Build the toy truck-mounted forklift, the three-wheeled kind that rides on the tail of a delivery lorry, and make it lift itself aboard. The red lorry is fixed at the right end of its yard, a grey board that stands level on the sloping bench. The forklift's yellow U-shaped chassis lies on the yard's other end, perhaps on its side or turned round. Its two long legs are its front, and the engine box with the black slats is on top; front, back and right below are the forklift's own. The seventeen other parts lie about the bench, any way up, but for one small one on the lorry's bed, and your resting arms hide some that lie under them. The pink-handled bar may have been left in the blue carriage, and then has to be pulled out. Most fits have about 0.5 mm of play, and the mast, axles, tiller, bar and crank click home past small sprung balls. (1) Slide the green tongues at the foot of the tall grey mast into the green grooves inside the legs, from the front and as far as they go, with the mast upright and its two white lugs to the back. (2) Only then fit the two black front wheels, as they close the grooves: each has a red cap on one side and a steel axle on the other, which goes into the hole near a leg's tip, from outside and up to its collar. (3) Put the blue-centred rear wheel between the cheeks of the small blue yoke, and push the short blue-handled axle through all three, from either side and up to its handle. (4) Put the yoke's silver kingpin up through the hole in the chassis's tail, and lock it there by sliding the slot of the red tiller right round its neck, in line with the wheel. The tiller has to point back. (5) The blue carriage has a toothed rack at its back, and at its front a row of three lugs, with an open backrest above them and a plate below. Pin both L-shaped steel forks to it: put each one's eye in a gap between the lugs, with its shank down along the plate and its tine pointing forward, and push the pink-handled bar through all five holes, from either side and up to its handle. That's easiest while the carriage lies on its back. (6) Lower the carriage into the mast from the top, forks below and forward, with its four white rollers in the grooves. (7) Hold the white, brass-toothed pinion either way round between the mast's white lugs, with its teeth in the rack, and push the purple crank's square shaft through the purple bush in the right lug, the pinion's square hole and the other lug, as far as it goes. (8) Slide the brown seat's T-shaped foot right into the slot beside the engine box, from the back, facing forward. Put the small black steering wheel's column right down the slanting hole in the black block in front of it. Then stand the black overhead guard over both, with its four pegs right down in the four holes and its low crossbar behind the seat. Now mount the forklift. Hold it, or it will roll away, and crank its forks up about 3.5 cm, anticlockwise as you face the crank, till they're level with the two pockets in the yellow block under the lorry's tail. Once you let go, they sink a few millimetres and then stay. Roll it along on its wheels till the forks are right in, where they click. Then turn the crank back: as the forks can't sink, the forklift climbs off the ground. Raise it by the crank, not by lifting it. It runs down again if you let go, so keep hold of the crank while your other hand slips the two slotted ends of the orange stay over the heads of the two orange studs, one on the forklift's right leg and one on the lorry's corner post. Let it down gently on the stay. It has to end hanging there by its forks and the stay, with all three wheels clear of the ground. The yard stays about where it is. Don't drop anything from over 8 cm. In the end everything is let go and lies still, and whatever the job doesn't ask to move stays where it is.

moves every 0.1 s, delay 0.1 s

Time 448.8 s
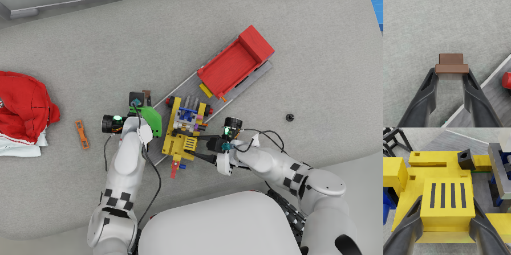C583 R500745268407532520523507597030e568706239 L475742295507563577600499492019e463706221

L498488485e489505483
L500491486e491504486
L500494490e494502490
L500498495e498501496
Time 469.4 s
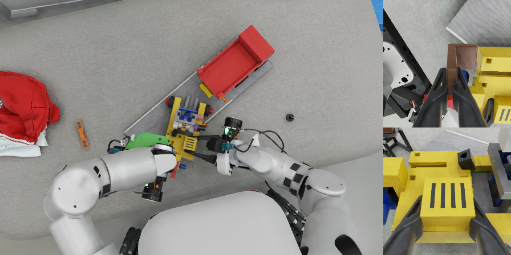C583 R500745268407532520523507597030e568706239 L482735255487599496520507598006e452671241

hold
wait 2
L505505500e505503502
L515512499e515508505
L518513497e518509506
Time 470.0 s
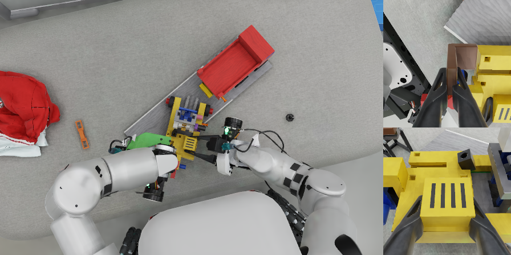C583 R500745268407532520523507597030e568706239 L484737256487599497520505598006e454672242

L509507497e509505503
L502503499
hold
hold
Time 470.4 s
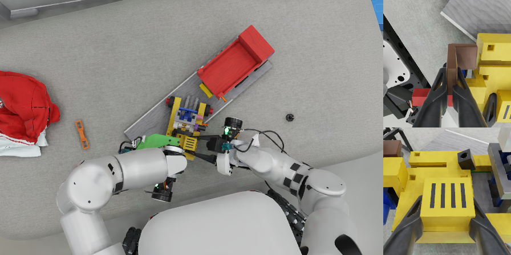C583 R500745268407532520523507597030e568706239 L486739255487599497521506598006e457674243

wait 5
L501500500
L502501500500501499496
L503501500
L503501501500501498496
L502501501
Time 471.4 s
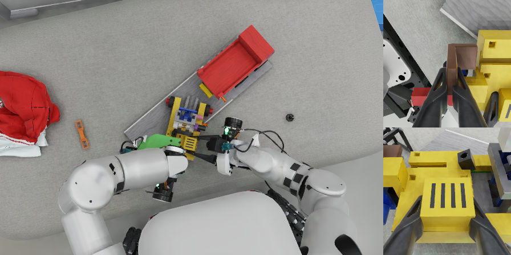C583 R500745268407532520523507597030e568706239 L487740255488599497522506597006e457674243

L502501501
L502500501
L503500501
L503500501
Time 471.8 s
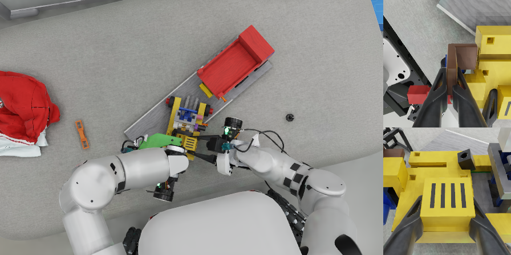C583 R500745268407532520523507597030e568706239 L488740256489599497523506597006e458674243

hold
hold
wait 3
L501501501499500499496
L501501502
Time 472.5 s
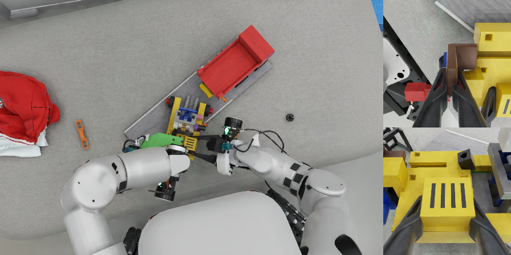C583 R500745268407532520523507597030e568706239 L489740256489599496523506597006e458675243

L501500502
hold
L501500502
L501500503
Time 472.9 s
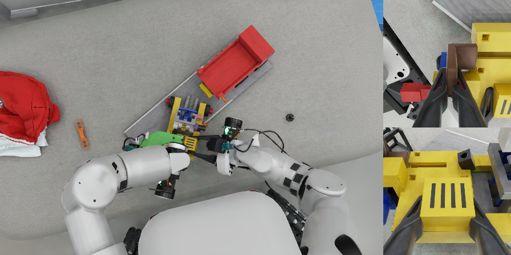C583 R500745268407532520523507597030e568706239 L489740257490599496523506597006e459675243

L501500503
L501500503501500499496
L501500503
L501500503
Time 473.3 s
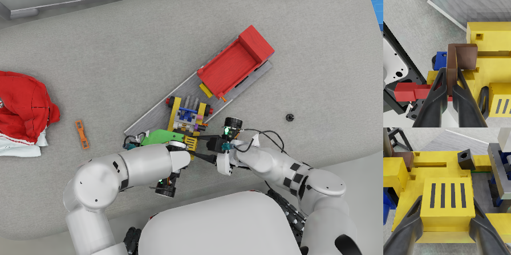C583 R500745268407532520523507597030e568706239 L489740258490599496523506597006e459675243

L501500503
L501500503
L501500503
L501500504501500500496e505495502
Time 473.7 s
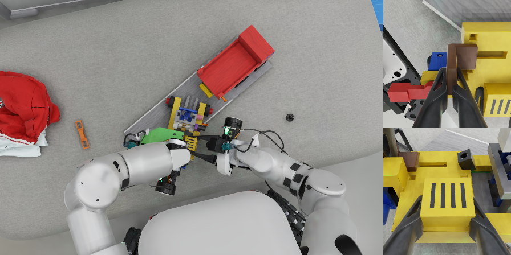C583 R500745268407532520523507597030e568706239 L489740259491599496523506597006e460675244

L501500504e505495503
L501500504
L500500504
L500500503501500499496
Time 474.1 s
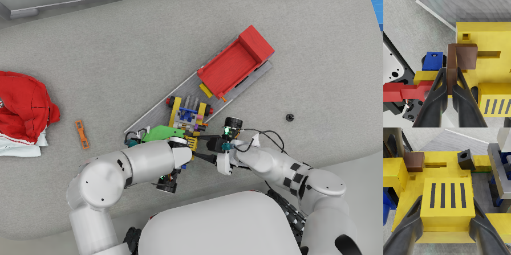C583 R501745268407532520523507597030e568706239 L490741260491600497523505597006e461674244

L501500503
L501500503
L500500500
L500500500
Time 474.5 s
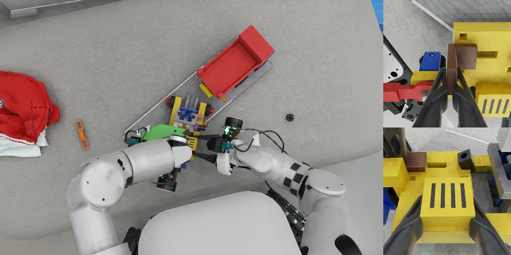C583 R501745269407532520523507597030e568706239 L490741261491600498523504597006e461674244

hold
hold
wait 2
L501499501501501499496
L501499502
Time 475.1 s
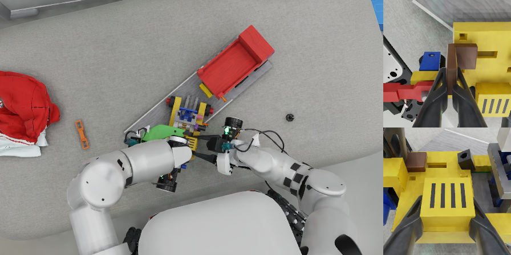C583 R501745268407532520523507597030e568706239 L490741261491600498523504597006e461674244

L501499503
L501500504
L501500505
L501499505
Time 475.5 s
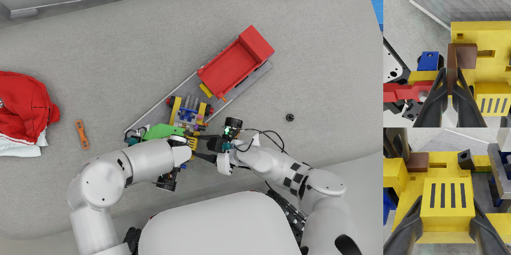C583 R501745268407532520523507597030e568706239 L490741261492600498524504597005e461674244

L501499505
L501500505
L501500504
L501499504
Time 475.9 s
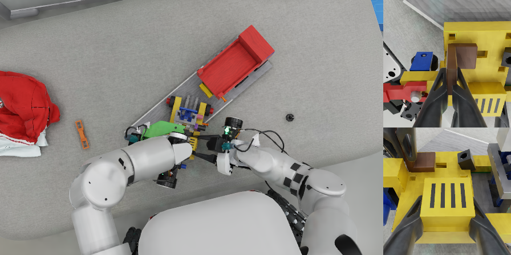C583 R501745269407532520523507597030e568706239 L490741263492600498524504597005e462674244

L501499503e505495502
L501500503e505495502
L501499504
L501499504
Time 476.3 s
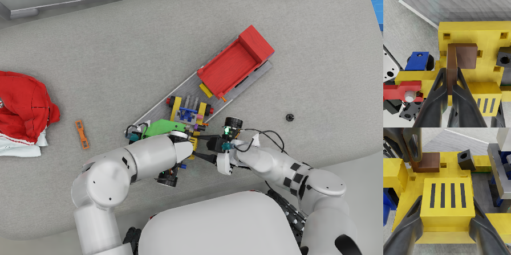C583 R501745268407532520523507597030e568706239 L491741263492600498524504597005e464673245

L501499504
L501500503
L501500503
L501500503
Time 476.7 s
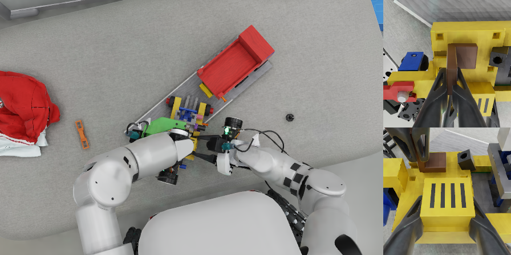C583 R501745268407532520523507597030e568706239 L491741265492600498524504597005e464673245

L501499503
L501499502
L500499502
L500499501
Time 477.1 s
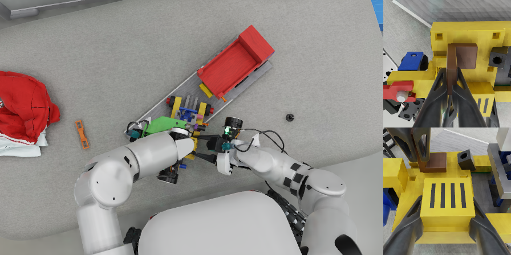C583 R501745269407532520523507597030e568706239 L491741265492600498524504597005e465674245

L500499500
hold
hold
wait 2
L500499501501500500526
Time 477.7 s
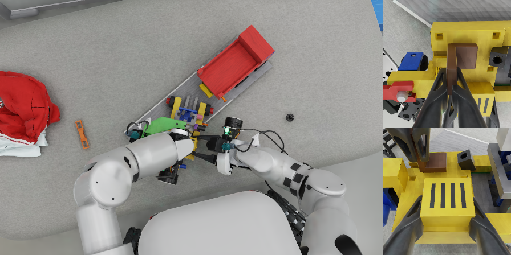C583 R501745268407532520523507597030e568706239 L491741265492600498524504597005e464674245

L500499501501500500526
L500500500500500500518
hold
hold
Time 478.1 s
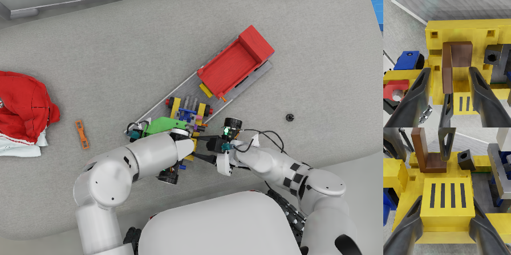C583 R500745268407532519522507597030e568706239 L491741265492600499524503597030e464673245

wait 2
L500496500
L500492500
L500481500
L500472500
